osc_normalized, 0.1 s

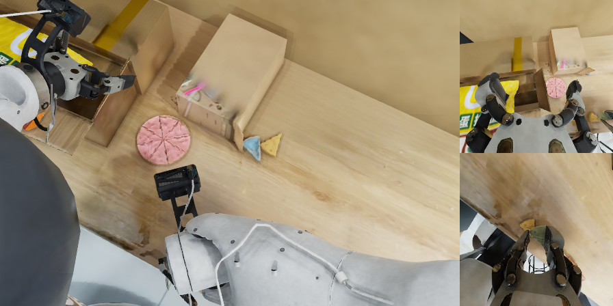R 317 -4 52, 25 26 -93, 71 -71 0, 29. L 465 253 215, 82 -10 -56, -12 -99 0, 120. Camera 154 -152 965, 33 18 -93, 48 -88 0

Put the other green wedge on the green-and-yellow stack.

[-0.002, 0.002, -0.004, 0.000, 0.000, 0.000, 0.69, 0.000, 0.000, 0.000, 0.000, 0.000, 0.000, -1.00]
